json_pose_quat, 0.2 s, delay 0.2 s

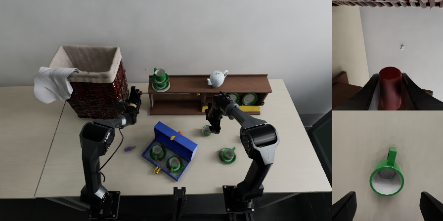R 339 -215 101, 1 6 -100, -100 -6 -2, 71. L 527 162 150, 95 -9 -31, 31 -2 95, 23. Camera -158 4 998, 55 0 -83, -3 -100 -3
{"right": {"position": [0.339, -0.215, 0.101], "rotation": [0.026, -0.729, 0.684, 0.016], "gripper": 0.071}, "left": {"position": [0.527, 0.162, 0.150], "rotation": [0.437, 0.594, 0.549, 0.394], "gripper": 0.023}}

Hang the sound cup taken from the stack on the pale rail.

{"right": {"position": [0.345, -0.217, 0.096], "rotation": [0.032, -0.692, 0.721, 0.028], "gripper": 0.072}, "left": {"position": [0.527, 0.174, 0.150], "rotation": [0.431, 0.586, 0.555, 0.404], "gripper": 0.012}}
